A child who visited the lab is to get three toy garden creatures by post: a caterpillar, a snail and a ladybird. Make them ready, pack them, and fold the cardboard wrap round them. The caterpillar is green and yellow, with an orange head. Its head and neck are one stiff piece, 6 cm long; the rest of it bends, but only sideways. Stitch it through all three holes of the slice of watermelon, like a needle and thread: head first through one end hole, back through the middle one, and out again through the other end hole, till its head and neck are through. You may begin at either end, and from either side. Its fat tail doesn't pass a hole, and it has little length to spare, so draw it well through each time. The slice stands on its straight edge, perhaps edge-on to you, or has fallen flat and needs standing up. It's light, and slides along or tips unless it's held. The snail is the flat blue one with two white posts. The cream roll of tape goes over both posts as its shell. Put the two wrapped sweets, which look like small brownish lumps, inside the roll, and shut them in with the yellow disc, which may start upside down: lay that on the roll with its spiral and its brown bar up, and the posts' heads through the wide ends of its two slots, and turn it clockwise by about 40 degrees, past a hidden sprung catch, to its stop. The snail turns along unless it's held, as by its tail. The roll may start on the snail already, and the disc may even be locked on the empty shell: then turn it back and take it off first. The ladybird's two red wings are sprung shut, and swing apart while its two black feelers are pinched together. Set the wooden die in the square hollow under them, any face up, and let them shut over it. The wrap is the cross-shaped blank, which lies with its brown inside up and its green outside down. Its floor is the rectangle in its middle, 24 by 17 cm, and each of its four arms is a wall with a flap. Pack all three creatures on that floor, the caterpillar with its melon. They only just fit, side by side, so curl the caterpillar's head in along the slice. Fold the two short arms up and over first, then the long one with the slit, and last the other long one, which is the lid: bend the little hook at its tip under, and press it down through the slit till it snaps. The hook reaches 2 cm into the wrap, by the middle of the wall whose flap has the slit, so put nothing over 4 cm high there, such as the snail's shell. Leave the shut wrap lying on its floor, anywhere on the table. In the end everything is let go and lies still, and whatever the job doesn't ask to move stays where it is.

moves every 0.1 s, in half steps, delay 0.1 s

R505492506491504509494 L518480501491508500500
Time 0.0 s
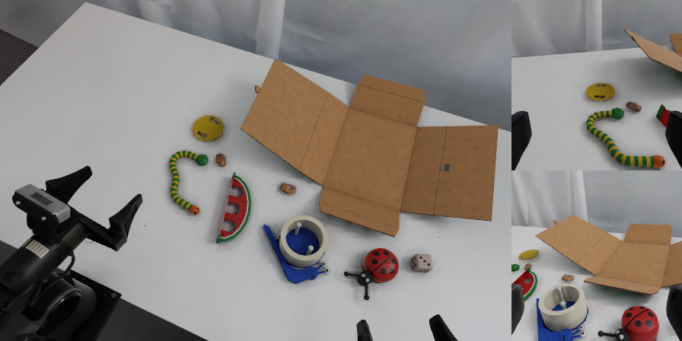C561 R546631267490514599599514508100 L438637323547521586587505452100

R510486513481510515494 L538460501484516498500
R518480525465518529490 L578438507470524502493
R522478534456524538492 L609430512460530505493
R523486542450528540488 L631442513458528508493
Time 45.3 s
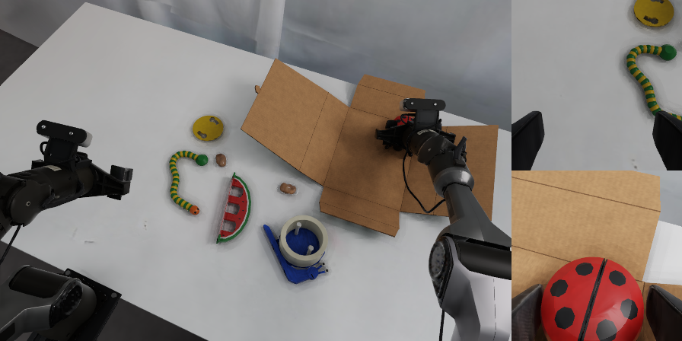C561 R586675380508565576599499490071 L430645335517576562596500473081

R487440495498496501500
R473424488496490500500
R435430463487474495494
R399442442481460491494
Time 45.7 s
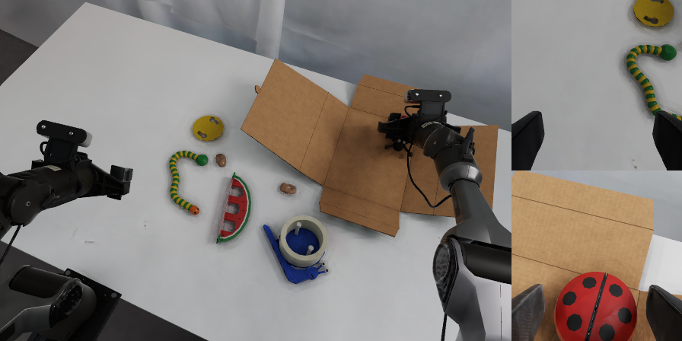C561 R584666379506565575600500492069 L430645335517576562596500473081

R371468424475448487488
R359486416471444489491
R358498413471444489490
R360500409471444489493
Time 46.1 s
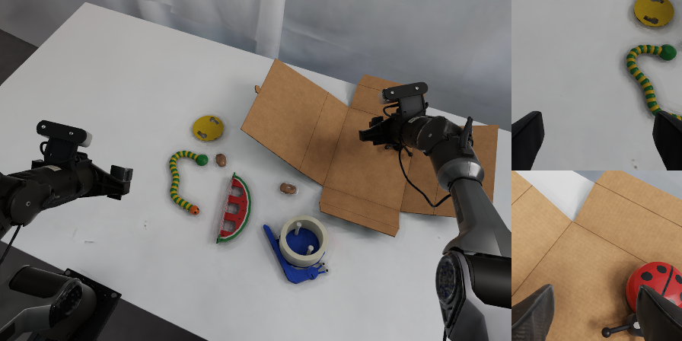C561 R565658369492574567598494519055 L430645335517576562596500473081

R360502409471444489492
R362506409471442489494
R366512407471442489500
R369516403470442487500
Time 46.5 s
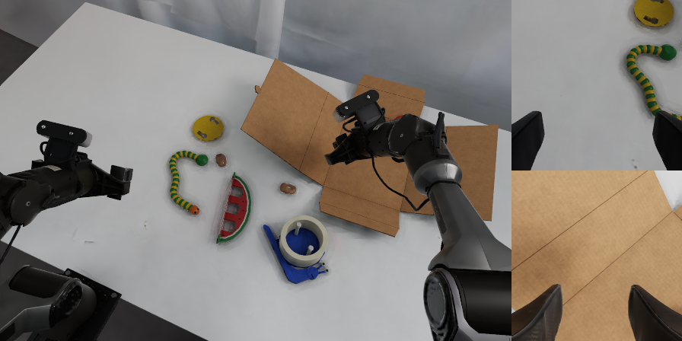C561 R542657356477583551587494549046 L430645335517576562596500473081

R387522415473450488500
R405524425477456488500
R432522443483466492500
R453518455486474493500
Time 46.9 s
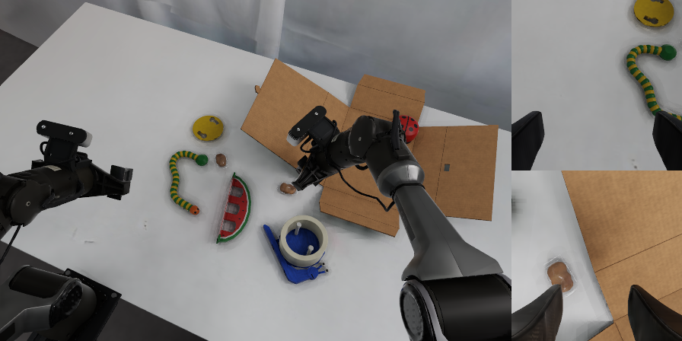C561 R523659344470589533570497571045 L430645335517576562596500473081

R473514468489484496500
R482512475491488495500
R490510483494492496500
R496510486495494498500
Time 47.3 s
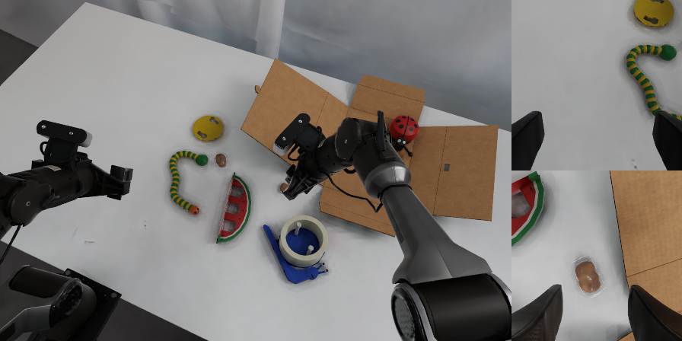C561 R518660340470591528565498576045 L430645335517576562596500473081

R497508488495496498500
R500508489495496498500
R500508489
R498508490
R499508492
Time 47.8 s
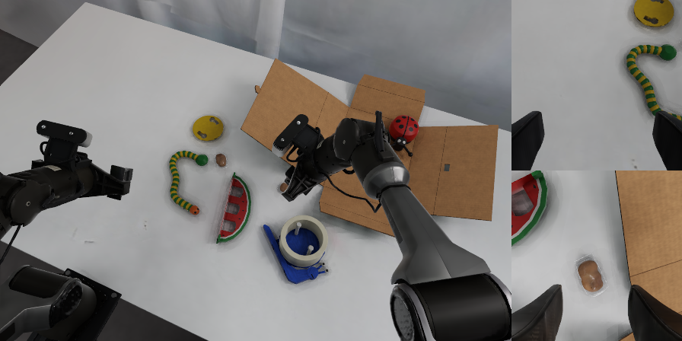C561 R518660340470591527564498577045 L430645335517576562596500473081

R499506492
R499508492
R498508490
R500510489
R500510489
R498510490
R496536491495490498500
R491562491493484499500
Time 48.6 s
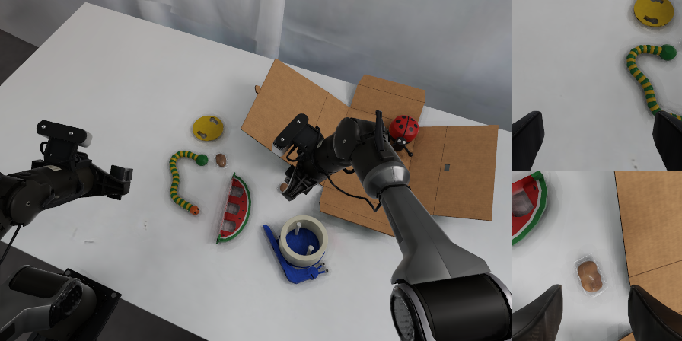C561 R518660340470591527564498577045 L430645335517576562596500473081

R489574496493480499500
R487578499493480499500
R485568500494486501500
R484556503496492502500
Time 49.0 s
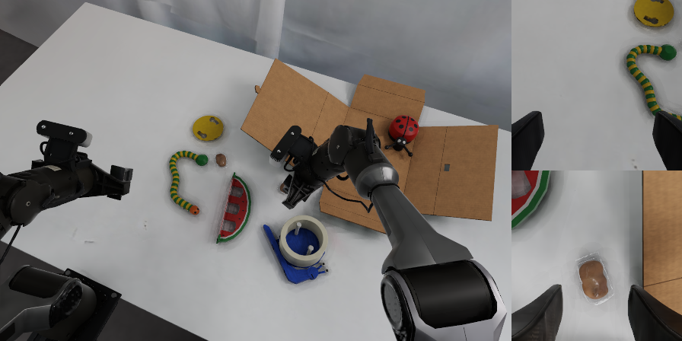C561 R517670340469593522557500582045 L430645335517576562596500473081

R485548505
R485548505
R487534501
R490520498
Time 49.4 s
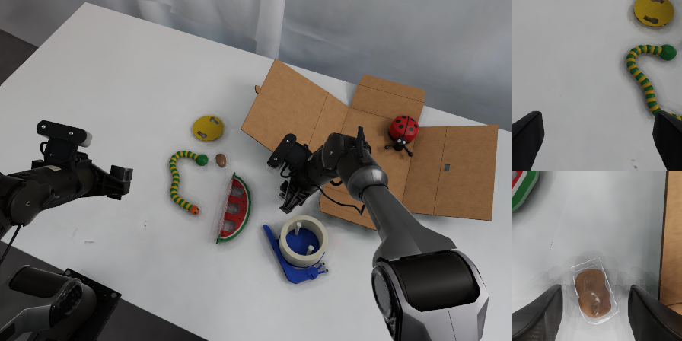C561 R516678341468593521555500583045 L430645335517576562596500473081

R491510495
R493508494
R496508495
R498506496
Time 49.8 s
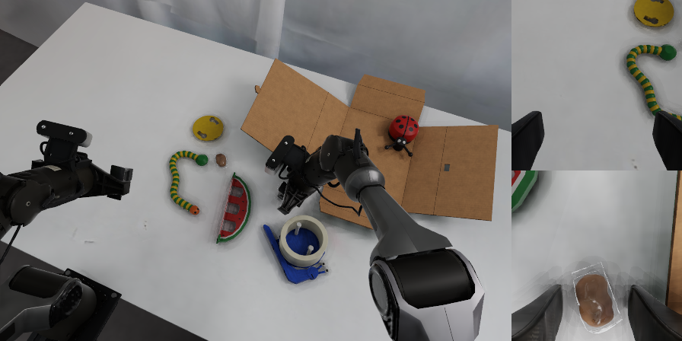C561 R515679341468592521555500584045 L430645335517576562596500473081

R498506496
R498504496
R498504496
R498504496
R498504496
R498504496
R498504496
R499504498
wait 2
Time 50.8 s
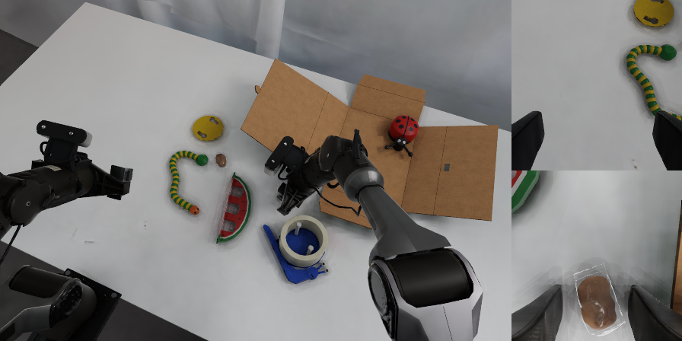C561 R515679341468592520555501584045 L430645335517576562596500473081

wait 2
R501500497500500500495
R501500497500500500495
R499500498500500500492
R501500497500500500492
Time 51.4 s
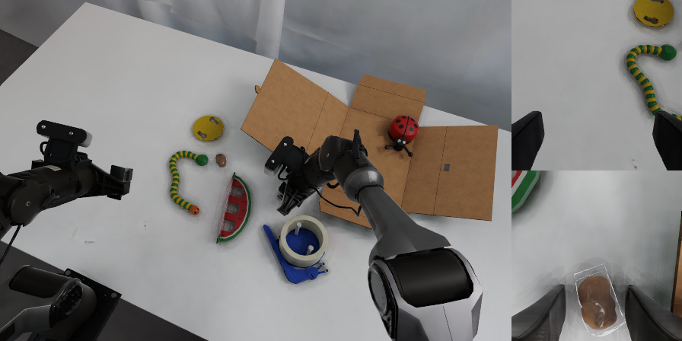C561 R515679341468592520554501584039 L430645335517576562596500473081

R501500497500500500492
R502500499500500500492
R502500499500500500492
R501500497500500500492
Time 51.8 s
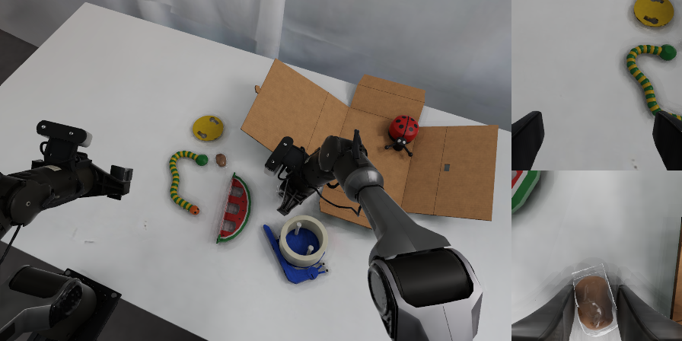C561 R515679341467592520554501584027 L430645335517576562596500473081

R501500497500500500492
R501502497500500500492
R502502499500500500492
R502500499500502500495
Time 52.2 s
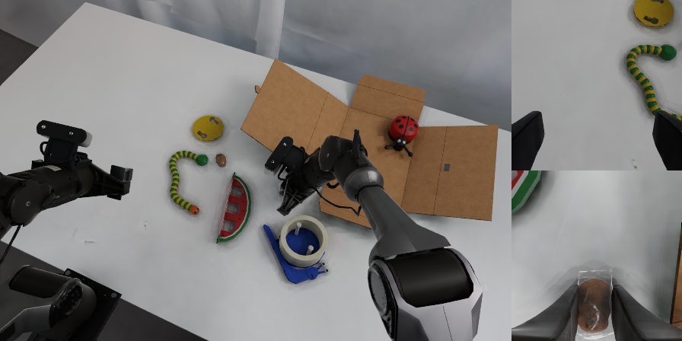C561 R515679341467592520554500584022 L430645335517576562596500473081

R502500499500502500495
R502502499500502500506
R502502499
R502486499
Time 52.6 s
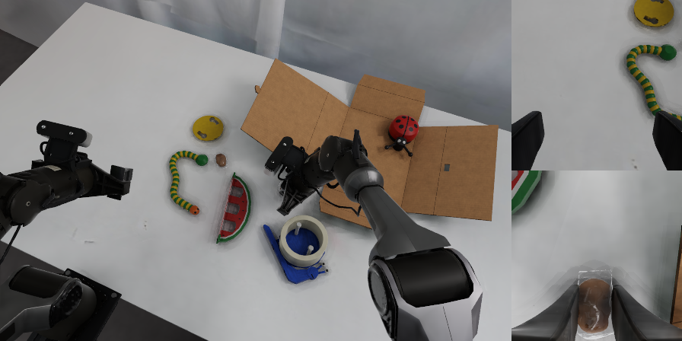C561 R515679341467592520554500584022 L430645335517576562596500473081

R502470499
R505444487497502497500
R509420476497504493500
R517412444490504483500
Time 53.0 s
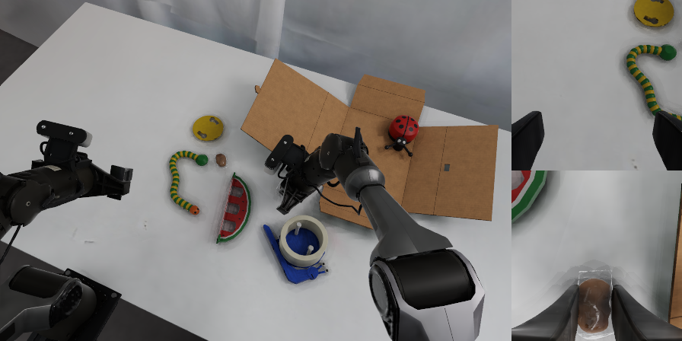C561 R515676340467593519555502584022 L430645335517576562596500473081

R524416417486506473500
R533436389478508466500
R537454374475508463500
R538474384478508466500
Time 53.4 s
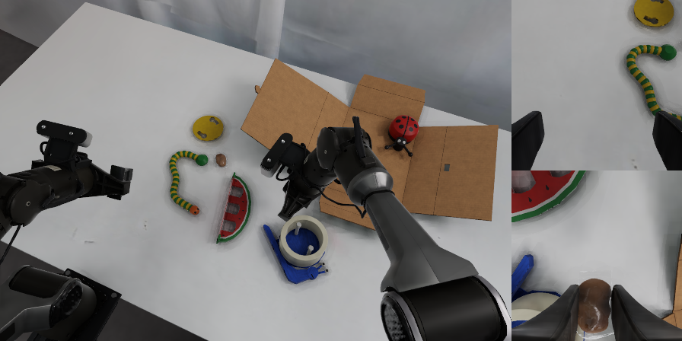C561 R517662325483598511557501582022 L430645335517576562596500473081

R534488401485508472500
R529498428489508476500
R523504448489506481500
R520502467492504486500
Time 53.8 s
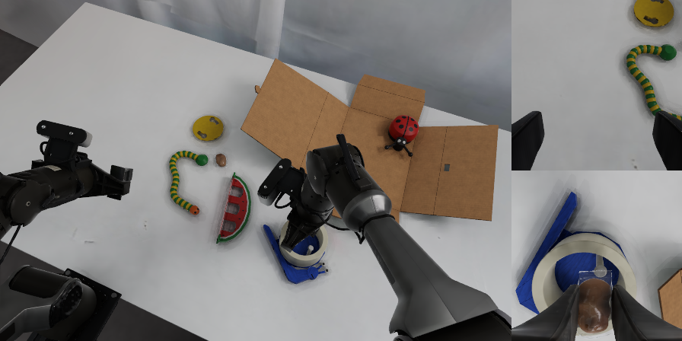C561 R520661312494600503559500581022 L430645335517576562596500473081

R517500475493504490500
R514498483497502493500
R510496489
R510494493
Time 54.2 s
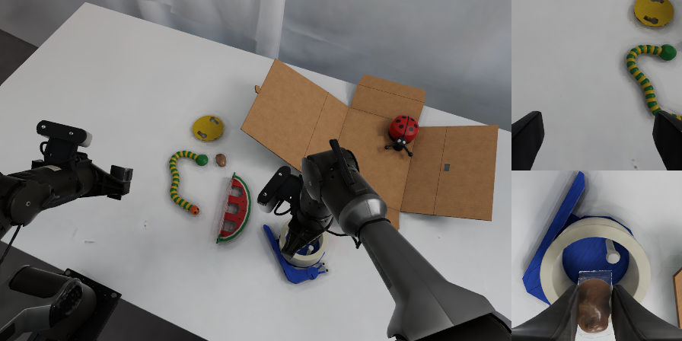C561 R521662309498600500559501581022 L430645335517576562596500473081

R510494493
R510494493
R511494495
R510494493
R510494493
R511494495
R510494493
R510494493
R510494493
R511494495
R511498495
R509502496500504496500
R505508498
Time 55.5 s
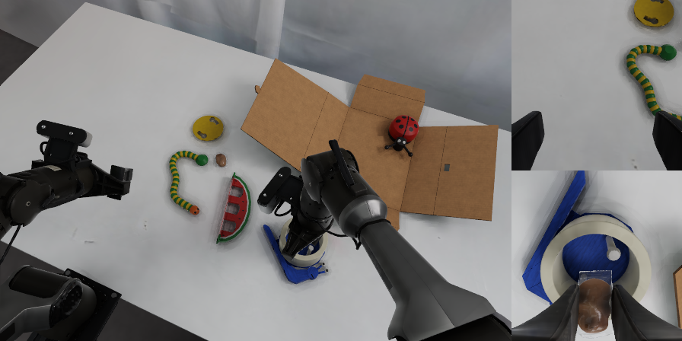C561 R522662309499600500559501580022 L430645335517576562596500473081

R502514499
R503522501
R503530501
R503536503
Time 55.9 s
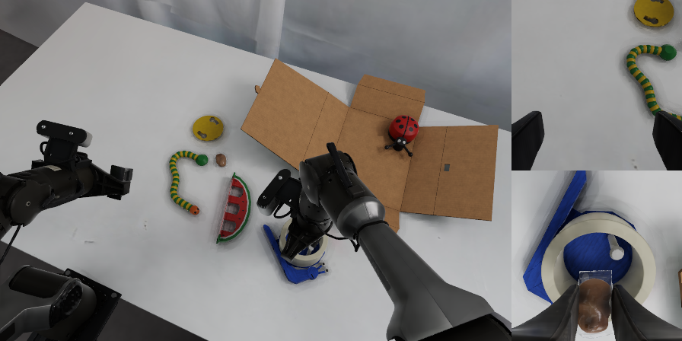C561 R522664308500600499560501580022 L430645335517576562596500473081

R503542501
R503542503
R503542503
R504530500
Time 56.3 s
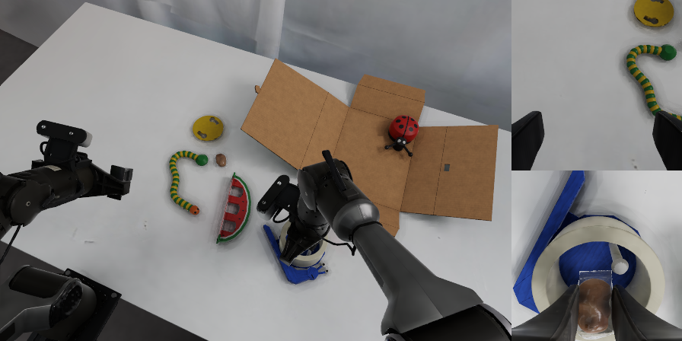C561 R522669309500600500560500580022 L430645335517576562596500473081

R505522498
R505514496
R505510498
R504508500499500498514
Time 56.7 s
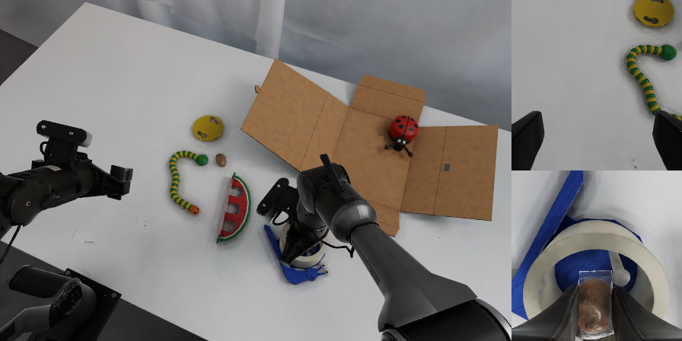C561 R522671309500600500560500580022 L430645335517576562596500473081

R504508500499500498506
R504508500
R504506500
R504506500
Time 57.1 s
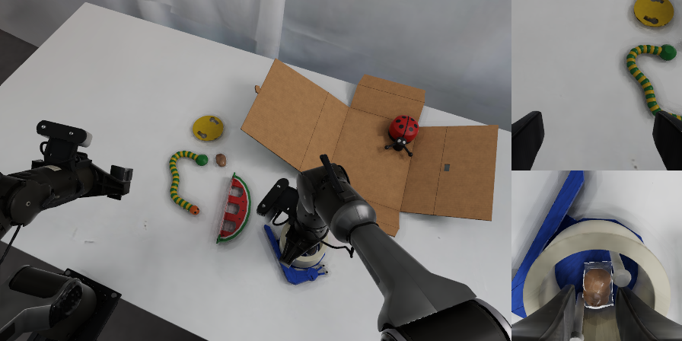C561 R522671308500600499560500580028 L430645335517576562596500473081

R504506500
R504506500
R504506500
R504506500
R504504500
hold
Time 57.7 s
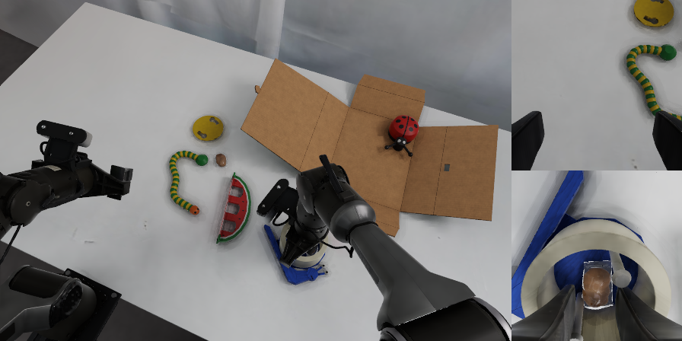C561 R522672308500600499560500580028 L430645335517576562596500473081

hold
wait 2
R496486502503500501500 L523506512497512503496
R495470502505500502500 L547514523494526507500
R496444502508500503500 L582524542492546510488
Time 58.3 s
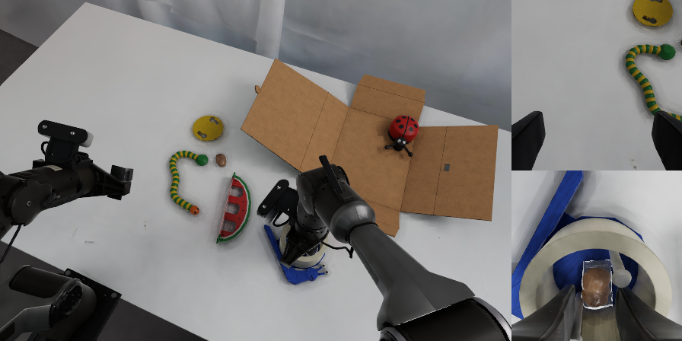C561 R522672308501600499560500580028 L432645335518577561596500471079

R499418503511500504500 L605532558488558512489
R521418488516514506500 L619534565489566514488
R541426475521530508500 L624536565487568515491
R567448454526548508500 L623540563487570515492
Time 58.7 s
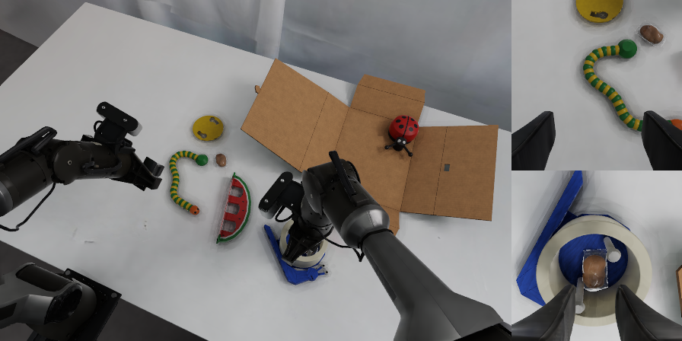C561 R524661306498600507564496576028 L450653345531585543579503438060

R584464447530558508500 L623540563486570513495
R591470444535564509500 L608538550486562513500
R592470446536564508500 L593534537486554513500
R592468446536564508500 L567526522487540510500
